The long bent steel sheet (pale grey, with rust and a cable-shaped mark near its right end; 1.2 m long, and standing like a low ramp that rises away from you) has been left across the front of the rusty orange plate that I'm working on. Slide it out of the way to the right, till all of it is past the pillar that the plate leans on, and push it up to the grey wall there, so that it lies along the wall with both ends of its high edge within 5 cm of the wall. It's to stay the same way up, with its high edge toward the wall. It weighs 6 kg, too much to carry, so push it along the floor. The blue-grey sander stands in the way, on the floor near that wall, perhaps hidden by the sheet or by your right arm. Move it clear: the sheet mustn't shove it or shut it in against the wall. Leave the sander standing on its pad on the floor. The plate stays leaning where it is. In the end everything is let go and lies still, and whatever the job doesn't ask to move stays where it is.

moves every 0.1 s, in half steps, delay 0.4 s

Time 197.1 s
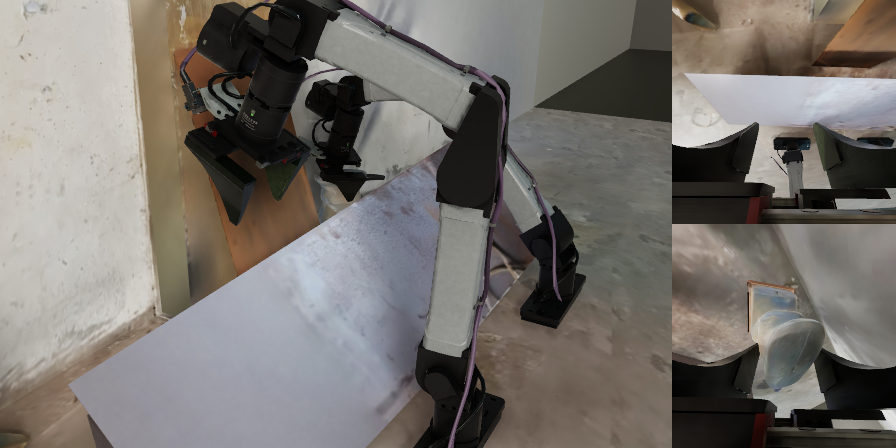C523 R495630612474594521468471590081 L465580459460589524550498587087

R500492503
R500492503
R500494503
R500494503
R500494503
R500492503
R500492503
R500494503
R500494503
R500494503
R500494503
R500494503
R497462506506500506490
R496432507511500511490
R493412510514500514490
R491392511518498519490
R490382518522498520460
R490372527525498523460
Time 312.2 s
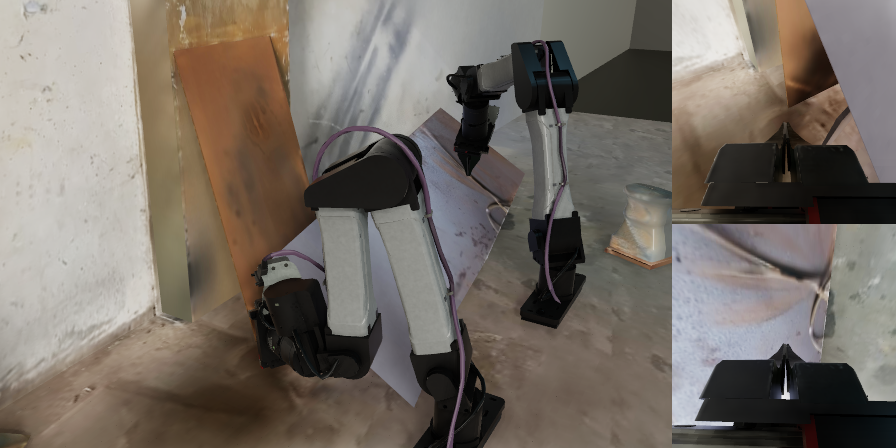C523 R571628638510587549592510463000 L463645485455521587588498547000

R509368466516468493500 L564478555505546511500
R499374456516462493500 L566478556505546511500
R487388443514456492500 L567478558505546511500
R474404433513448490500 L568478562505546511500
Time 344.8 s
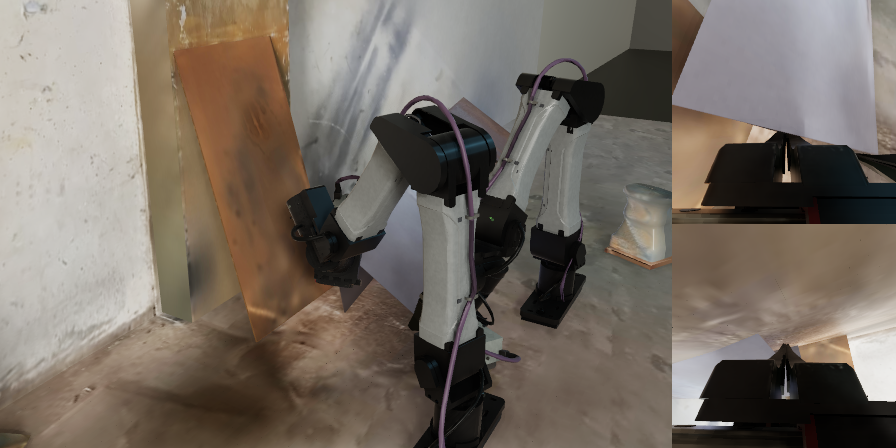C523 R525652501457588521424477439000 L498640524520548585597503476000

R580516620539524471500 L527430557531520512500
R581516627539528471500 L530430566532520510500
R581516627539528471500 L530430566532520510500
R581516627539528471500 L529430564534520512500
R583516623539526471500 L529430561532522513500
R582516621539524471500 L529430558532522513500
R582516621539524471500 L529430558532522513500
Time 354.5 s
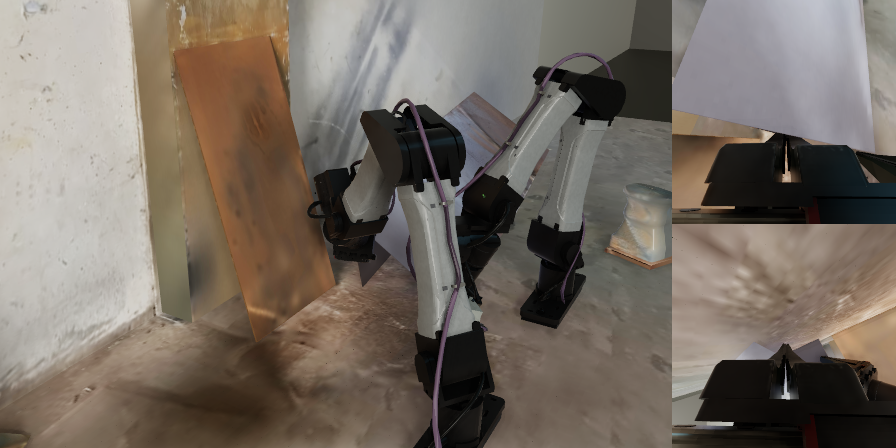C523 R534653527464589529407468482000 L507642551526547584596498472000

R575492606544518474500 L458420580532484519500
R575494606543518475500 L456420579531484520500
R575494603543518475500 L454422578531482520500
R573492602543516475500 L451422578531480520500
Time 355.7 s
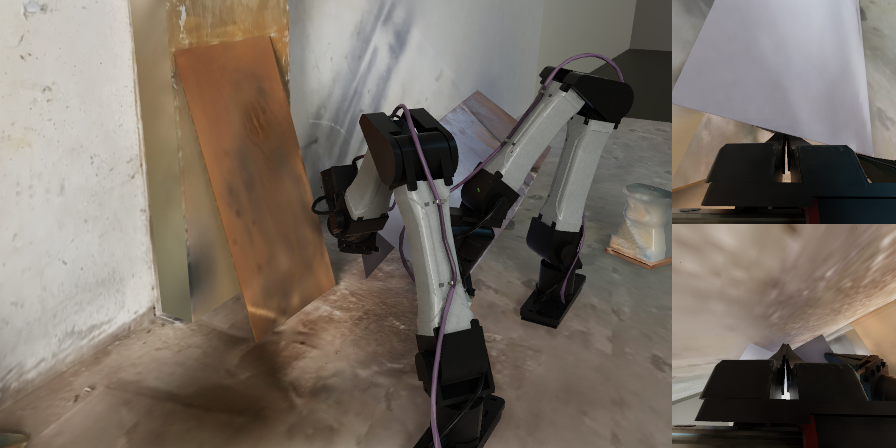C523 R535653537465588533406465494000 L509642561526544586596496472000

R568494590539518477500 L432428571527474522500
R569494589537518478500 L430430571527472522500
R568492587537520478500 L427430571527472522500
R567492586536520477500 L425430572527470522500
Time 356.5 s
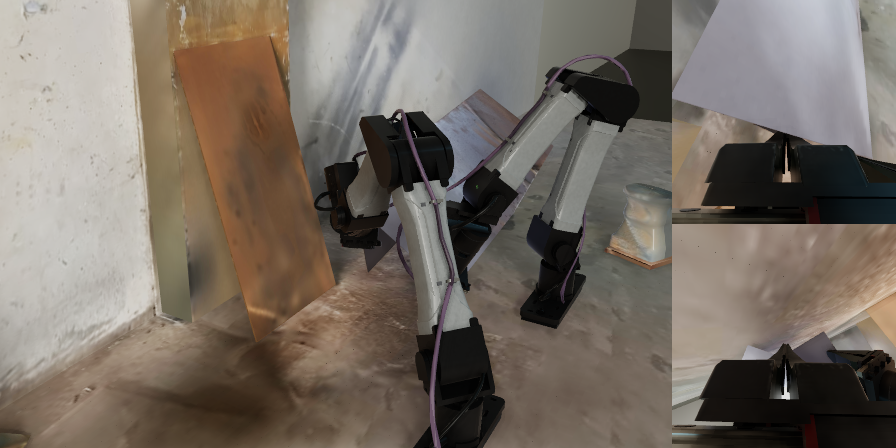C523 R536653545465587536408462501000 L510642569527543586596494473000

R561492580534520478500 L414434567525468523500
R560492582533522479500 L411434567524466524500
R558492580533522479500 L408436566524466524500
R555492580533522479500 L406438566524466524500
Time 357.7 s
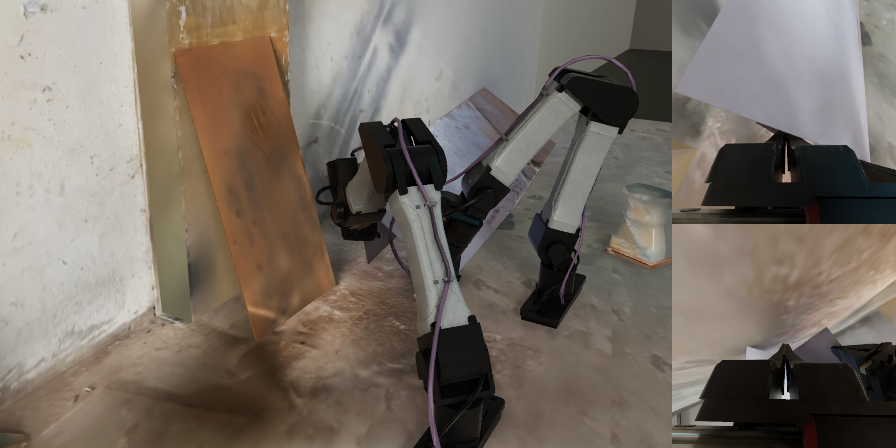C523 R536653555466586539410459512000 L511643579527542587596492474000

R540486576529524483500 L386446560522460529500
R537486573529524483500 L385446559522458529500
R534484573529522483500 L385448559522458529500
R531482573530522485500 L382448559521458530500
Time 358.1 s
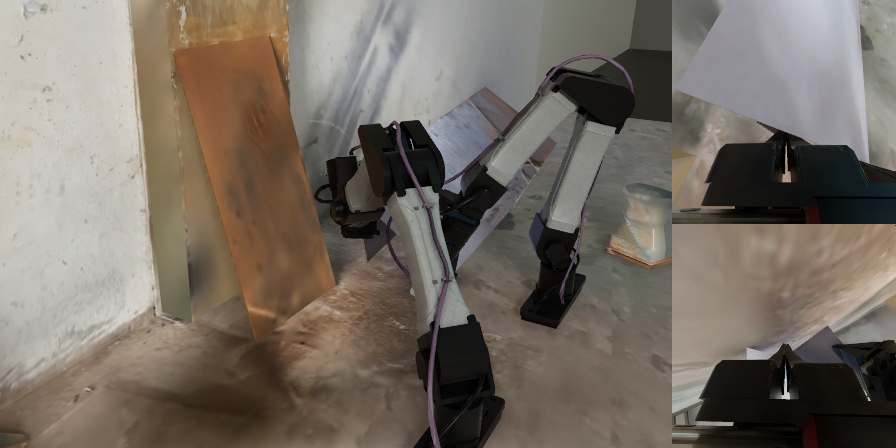C523 R535653558467585540411458515000 L511643583527541587596490475000

R529482573529522486500 L379450559521458530500
R527480571529522486500 L377450558521458530500
R524478571528522489500 L376450556521456530500
R523478570527522491500 L373452556521456530500
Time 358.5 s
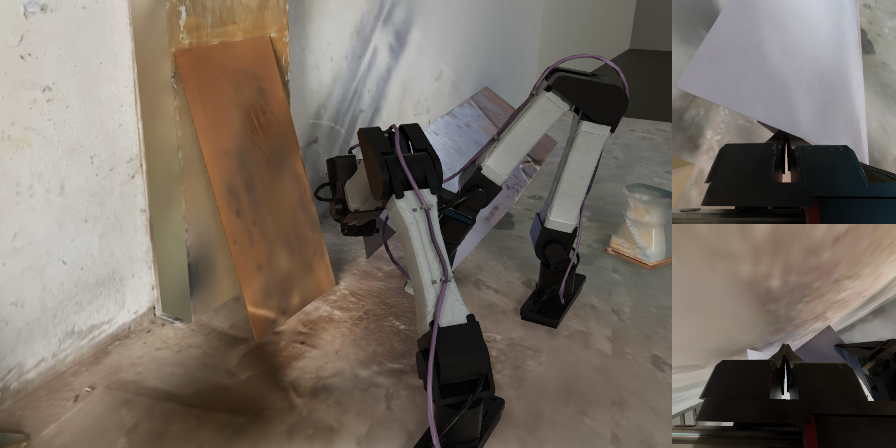C523 R535654561468585542411458519000 L511643586527541587596490475000

R522478571527522491500 L370452556519456531500
R522478565527520491500 L372452549519456531500
R522476565527520491500 L371452547519454531500
R508482545520512492500 L383460538517460529500
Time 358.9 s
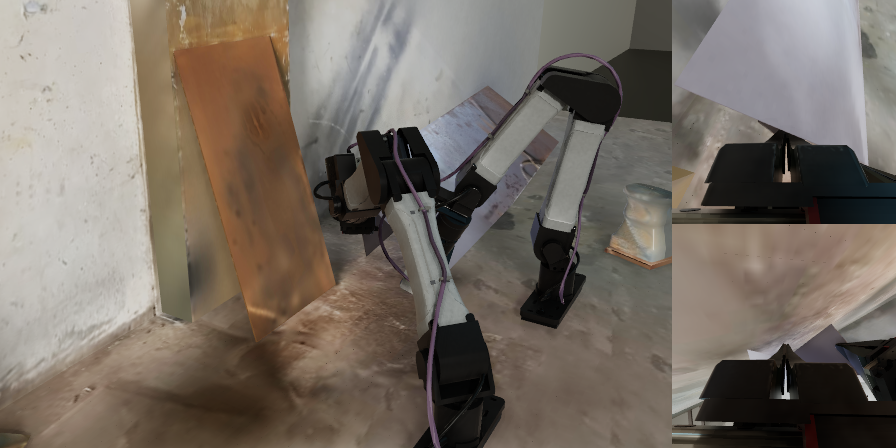C523 R535654564470585543412457522000 L511643589527541587596489475000

R498486533514508495500 L395466532514464529500
R491488522511502497500 L402472525512468527500
R491488520510502499500 L403472524512468527500
R486490514506500500500 L411476523509472527500
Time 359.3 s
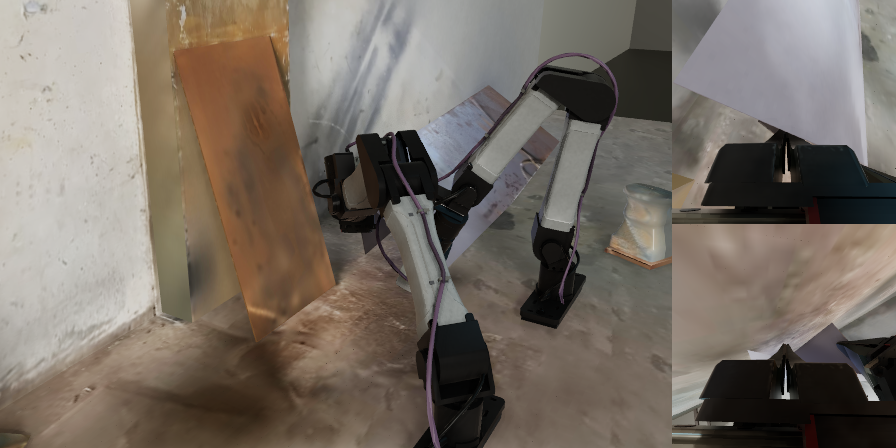C523 R534654566470585544413457525000 L510644592528541587596488475000

R482490507504496501500 L415478521508474526500
R479492504503494503500 L418480519508474526500
R475494500499494504500 L422482517507476524500
R470494495497492506500 L425486514507478524500
R466496491496490507500 L426488513505478523500
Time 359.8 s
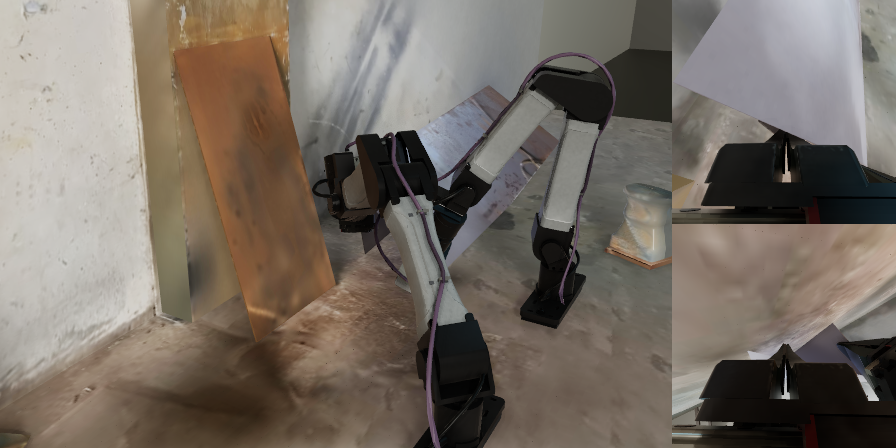C523 R534654567471585544413457525000 L510644592527541587596488475000

R463496488494488508500 L429490513504480521500
R463494491497490508500 L428490512504480521500
R463492494498490507500 L428490512504480521500
R466490497500492508500 L428490512504480521500
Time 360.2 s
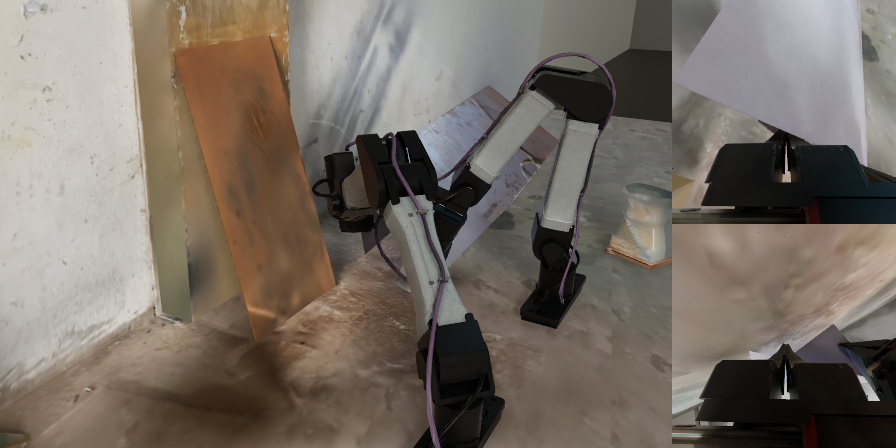C523 R534655566471586542412459525000 L510644592528541587596488475000

R466490497500492508500 L428490512504480521500
R466490497500492508500 L425490512504480521500
R466490497501492507500 L426490513504480521500
R466490497501492507500 L428490512504480521500
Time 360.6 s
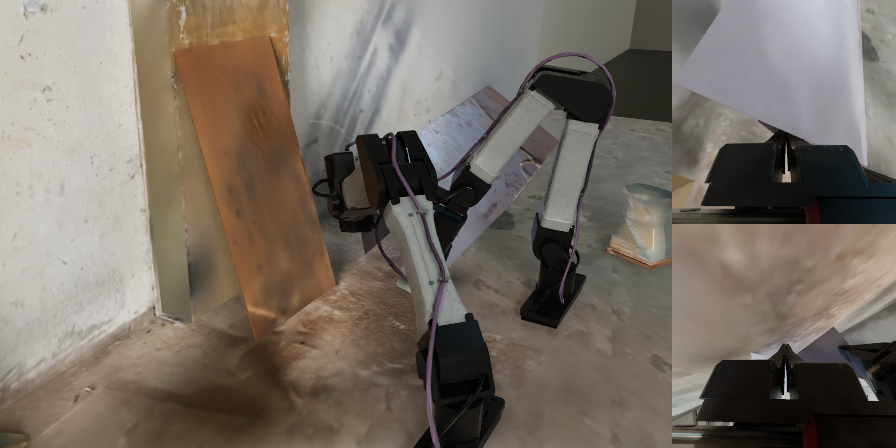C523 R534655565471587541412459525000 L510644592528541587596488475000

R466490497501492507500 L428490512504480521500
R466490499501492507500 L428490512504480521500
R466490499501492507500 L428490512504480521500
R466490499501492507500 L428490512504480521500
R466488497501492507500 L428490512504480521500
R466488497501492507500 L426490513504478521500
R466488499501492507500 L428490512504478521500
R467486501501494510500 L425490512504478521500
R500500500500500500500 L500500500500500500500
hold
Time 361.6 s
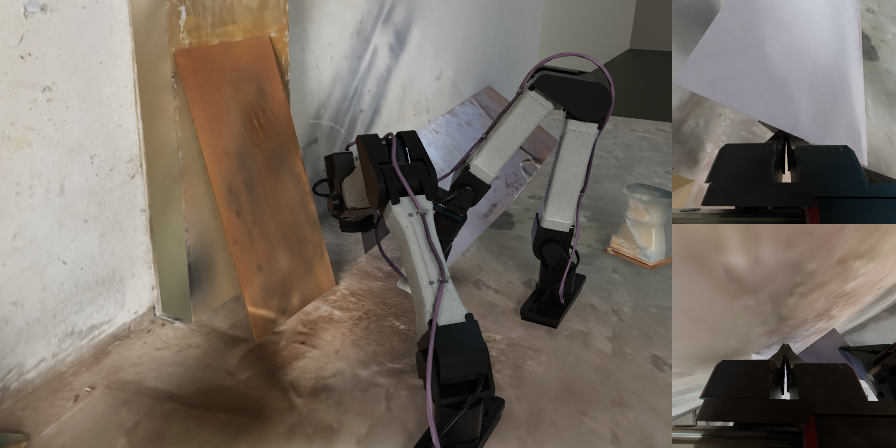C523 R534656565471587540412459525000 L510644592528541587596488475000

L494500500
R496498499 L494500500
R494498500 L494500500
R494498500 L494500500
R494498500 L494500500
R494468497500504506500 L494500500
R492438494497508511500 L494500500
R490434496498508513500 L494500500
R482414495498512518500 L494500500
R485412493497512517500 L494500500
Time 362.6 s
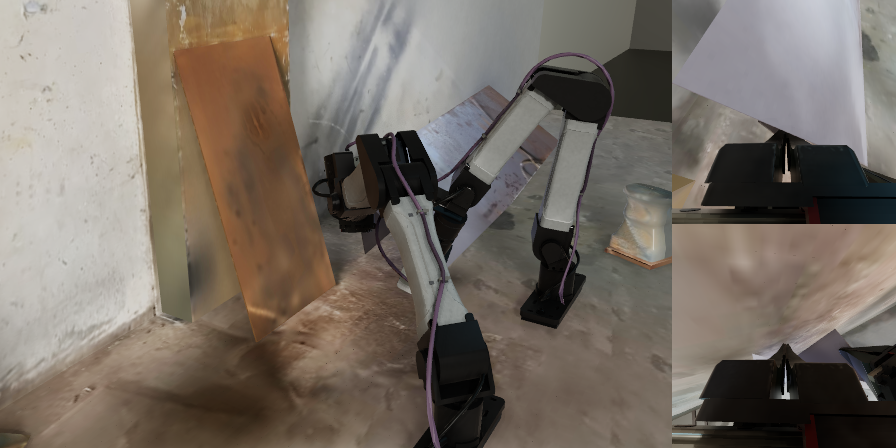C523 R535656565472587540412460525000 L510644592528541587596488475000

R489428494496510513500 L494500500
R499438504495516518500 L494500500
R510452513493520524500 L494500500
R519458526490528532500 L496500501
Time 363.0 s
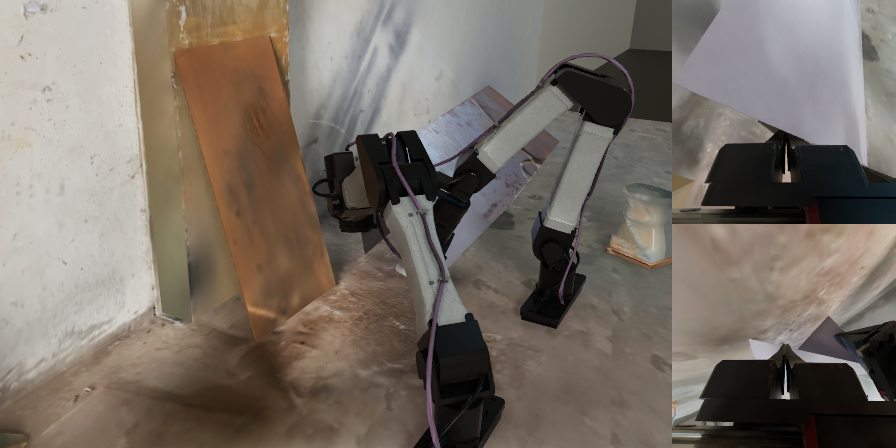C523 R535646564470586540416456531000 L510644592528541587596488475000

R525466537488532539500 L496500501
R532482539487534541500 L496500501
R529490536485532542500 L496500501
R518482538488532548500 L494500500
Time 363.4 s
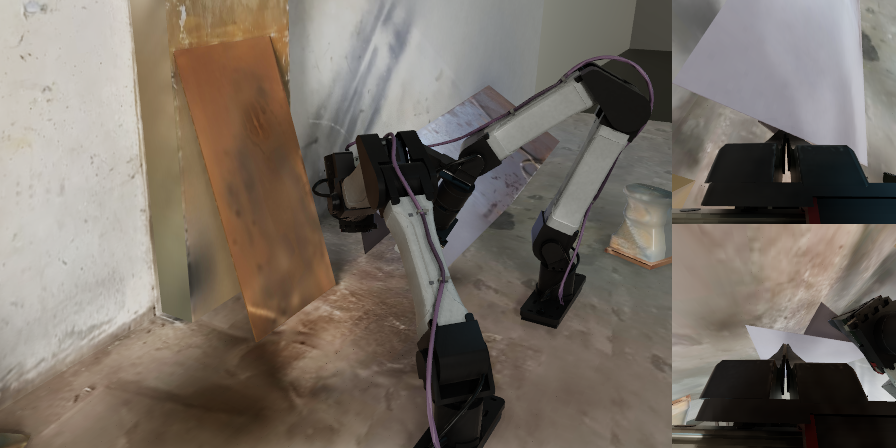C523 R537638566465584541424449539000 L510644592528541587596488475000

R508474543491530554500 L496500501
R505472545492530555500 L496500501
R504470544494528554500 L496500501
R502468545495528555500 L496500501
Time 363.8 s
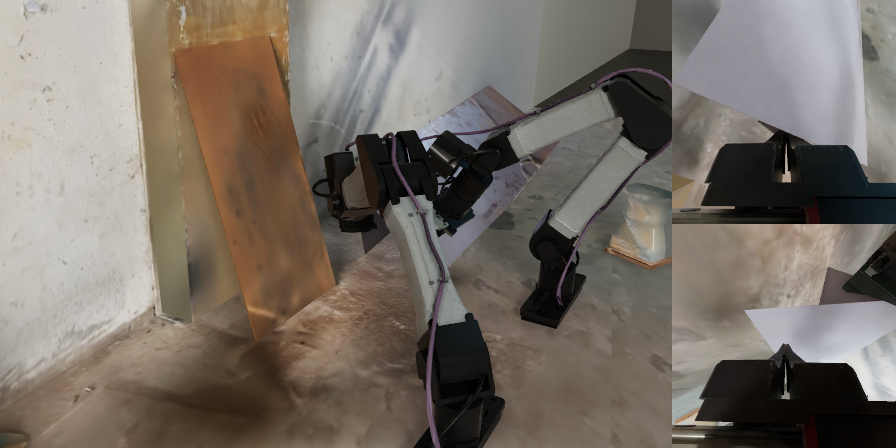C523 R547639572463582543442443558000 L510644592528541587596488475000

R502466548496528557500 L496500501
R503464550496528557500 L496500501
R502462551498526555500 L496500501
R501460552499526557500 L496500501
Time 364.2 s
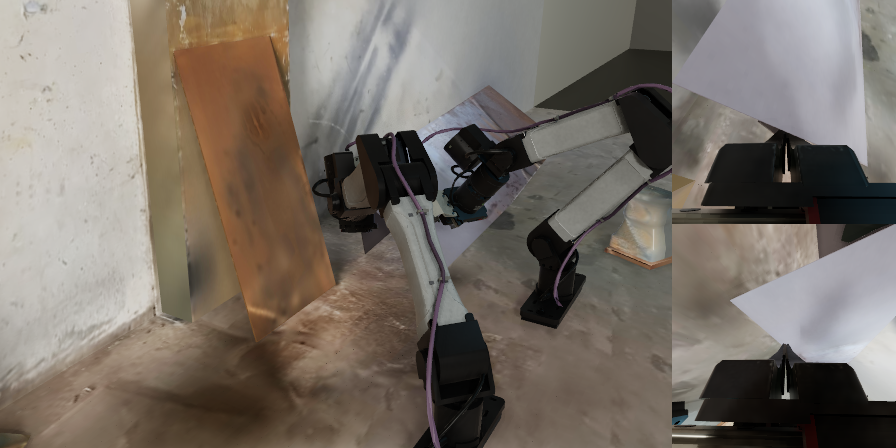C523 R554639578457577547467438571000 L510644592528541587596488475000

R502458554501526555500 L496500501
R503456555503526555500
R505454557505526554500 L496500501
R508458557505526554500 L496500501
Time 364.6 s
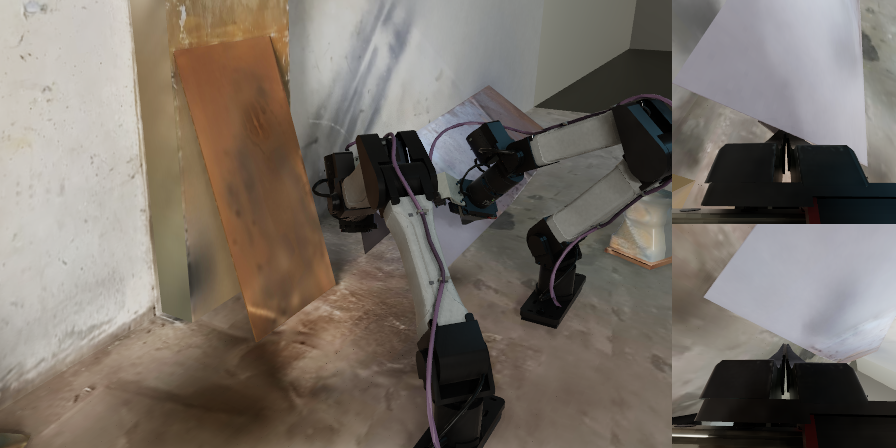C523 R561639585453570553500440580000 L510644592528541587596488475000

R510458560503526552500 L496500501500496503500
R512458561503526552500 L494500500500492503500
R512456561505526551500 L493500501500488503500
R513454562506526550500 L491500503500482506500
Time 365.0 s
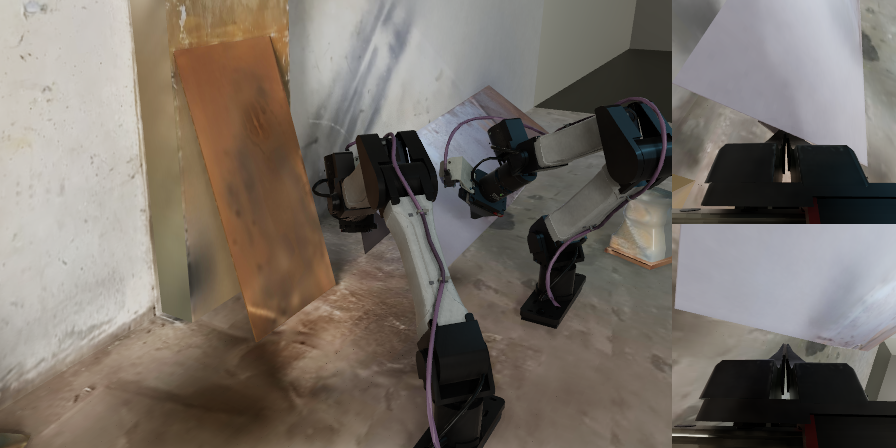C523 R566637590450563560525444579000 L510644592528541587596488475000

R513450565509526550500 L489500503501476507500
R515458564509528547500 L486496503501472510500
R513464562509528547500 L482488504503468511500
R512474558511530545500 L479480507504466513500
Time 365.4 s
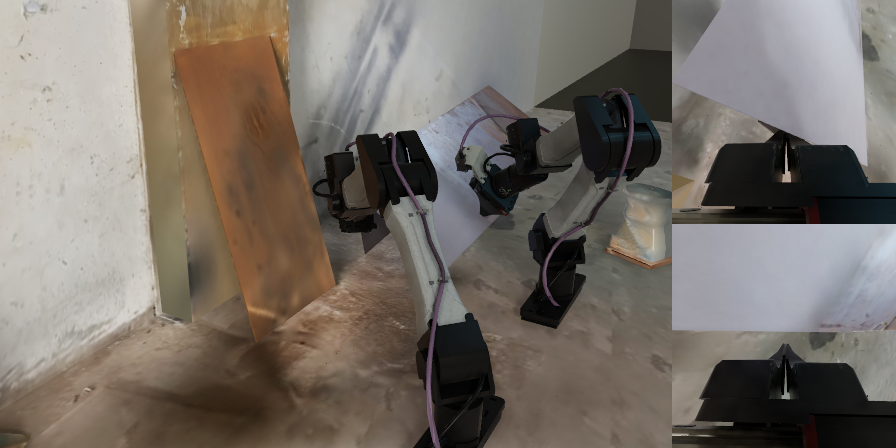C523 R572638596451558565551458575000 L510644592527542587596488476000

R512488553511532545500 L476480507504464516500
R512496550511532545500 L474478508505462517500
R513496551512534544500 L473478509505462520500
R516494554515534541500 L472478511507464521500
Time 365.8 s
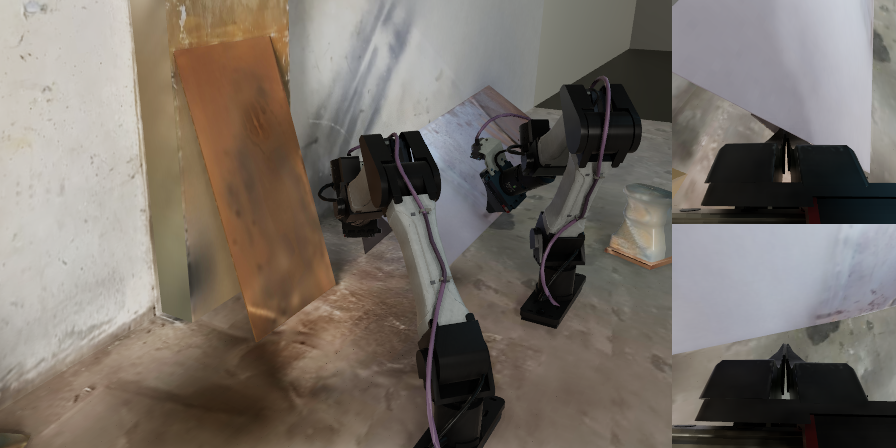C523 R576639602453552572571474565000 L510647591519544588598488484000

R516492557518534538500 L473476512507466524500
R513490554522526529500 L471476514508470526500
R509484550525520517500 L471476514509474527500
R506476547530512510500 L473474515509476527500
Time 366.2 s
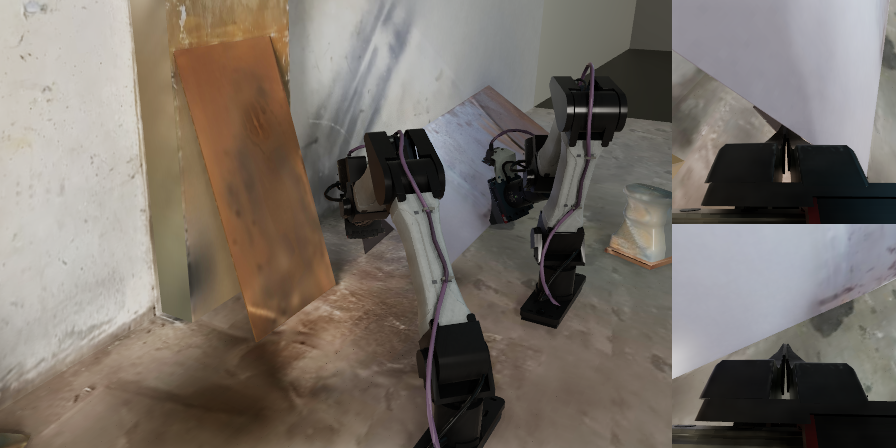C523 R578648604457550575585495552000 L510647590511546588599487494000

R506464544530508505500 L473474515509478527500
R504468538527506502500 L473474515509480527500
R504468535525504500500 L473474515511480528500
R501480530523504500500 L473476515511480528500
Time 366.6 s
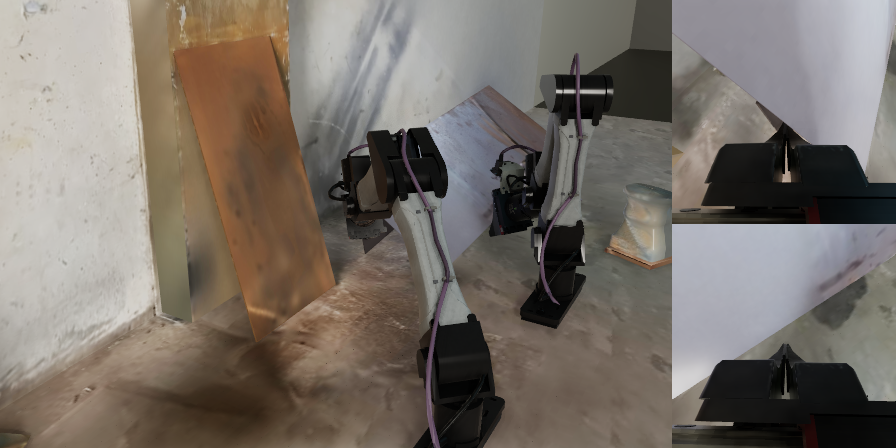C523 R579655606460547578590507542000 L510647590507546588599486499000

R501484527521502499500 L473474515511482528500
R501484527521502499500 L473474515511482528500
R501482527520502497500 L473474515511482528500
R500482523517502497500 L473476515511482528500
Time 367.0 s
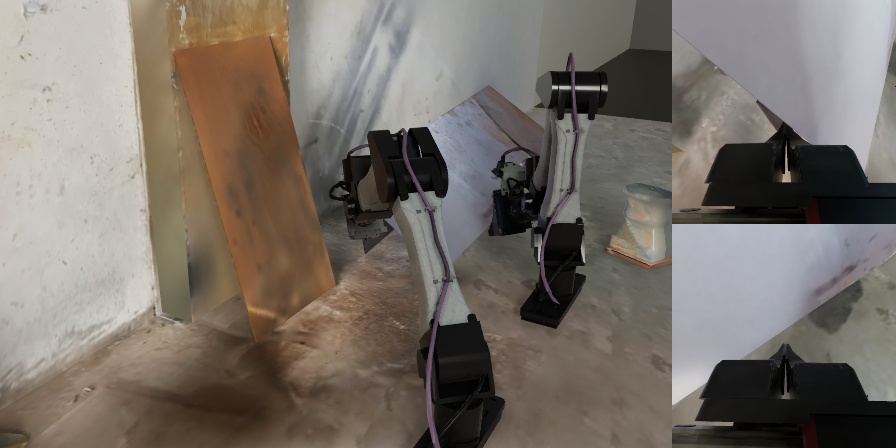C523 R579656608460544581591507541000 L510647590506547588599486500000

R500484517514502497500 L474476517509482530500
R500484514513502499500 L473476515509482530500
R500484514513500499500 L473474515511482528500
R498484513510500499500 L474474517509482530500
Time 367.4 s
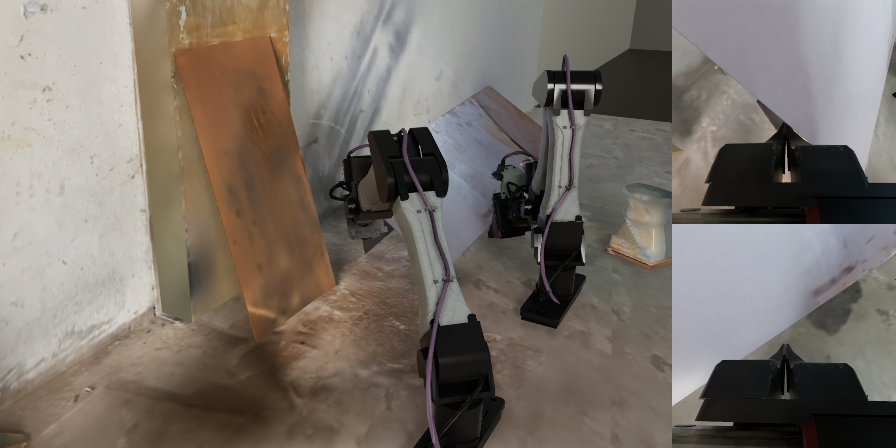C523 R579656610461541582591505541000 L510647590506547588599486501000

R498484513510500499500 L474474517509482530500
R498484513510500499500 L473474515509484530500
R498484513510500499500 L473474515511482528500
R498484513510500499500 L474474517509482530500
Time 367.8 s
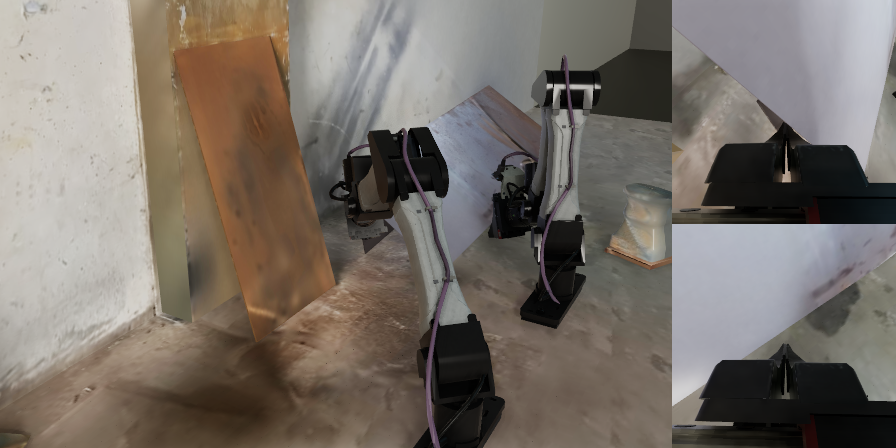C523 R579656610461541583591505540000 L510647590506547588599486501000

R498484513510500499500 L473476515509482530500
R498484513510500499500 L473474515509484530500
R498484513510500499500 L474474517511484528500
R497484511510500499500 L474474517509484530500
R498486510508500500500 L474474517509484530500
R498490507 L474474517509484530500
R500494506 L474476517509484530500
R500494503 L473474515509482530500
R500496503 L474474517509484530500
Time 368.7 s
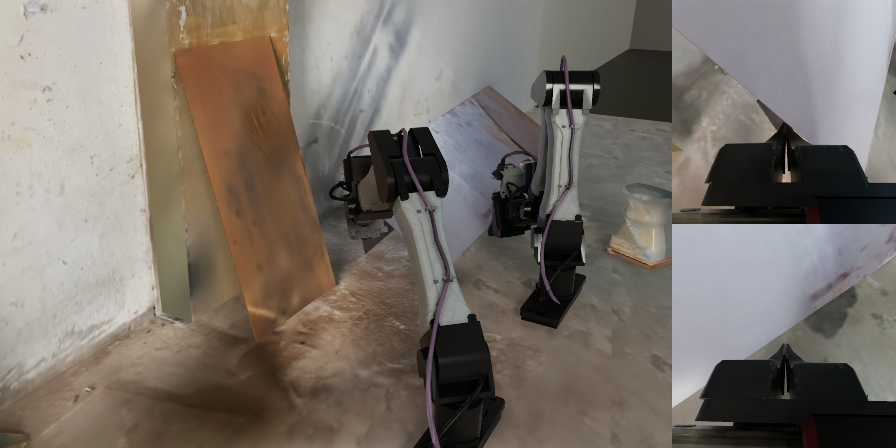C523 R579655611461538584591503541000 L510647590506547588599486501000

R500496503 L474474517511484528500
R500496503 L474474517511484528500
R500496503 L474474517509484530500
R500496503 L474474517509484530500
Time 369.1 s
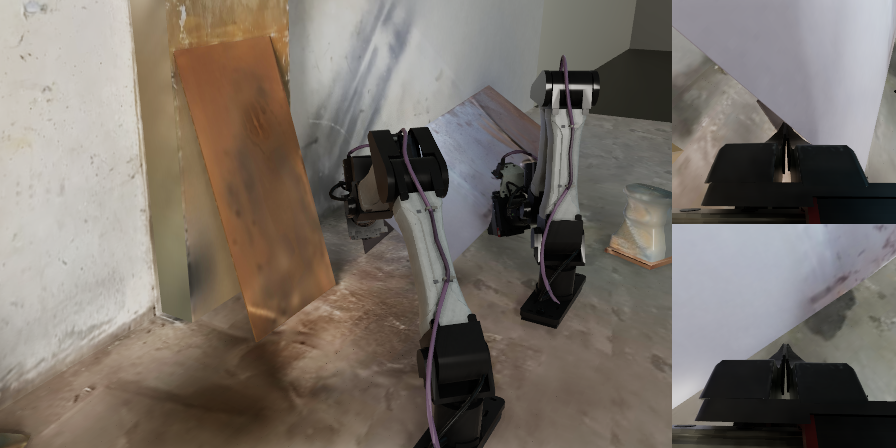C523 R579655611461538584591503540000 L510647590506547588599486501000

R500496503 L474474517509484530500
R500496503 L474474517509484530500
R500496503 L473474515511484528500
R500496503 L474474517511484528500
R497510503 L474474517509484530500
R494524506 L473476515509484530500
R489528508 L474474517511484528500
R484520510 L474474517509484530500
R480520508 L474474517509484530500
R479522507492502500500 L473474515509482530500
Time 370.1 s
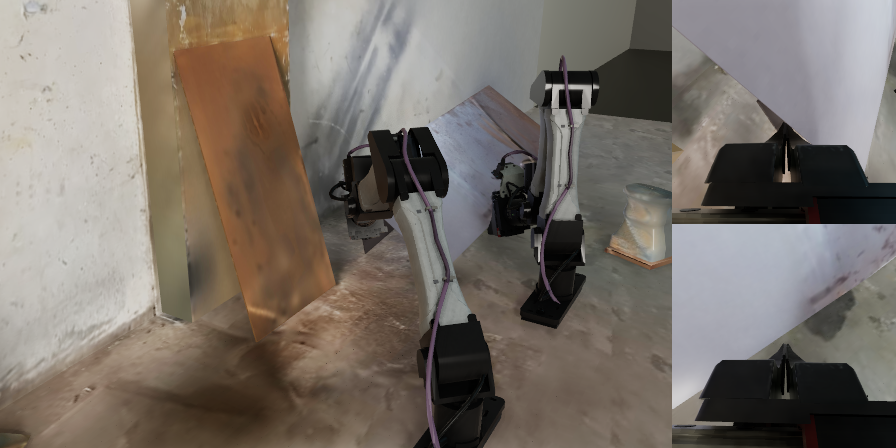C523 R578656612461536585591503541000 L510647590506547588599486501000

R467516501489494503500 L469466516514480531500
R451510495487484507500 L464458518516476534500
R441510491487474510500 L463450519519474537500
R429510488484468512500 L459442521523472539500
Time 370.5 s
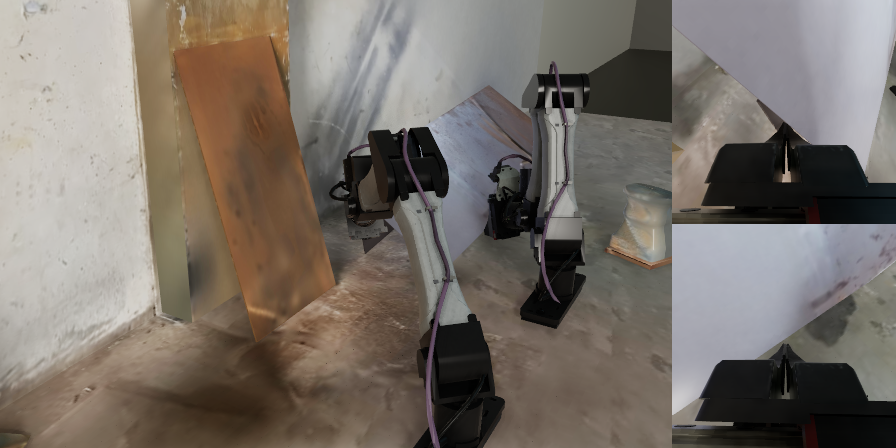C523 R578657614464533587592500538000 L509647590505547588599487502000

R425510486486466514500 L450436520525474537500
R422510483486466514500 L443432522525474534500
R422510483487466515500 L444434523522478529500
R422510483487468513500 L446434525522480526500
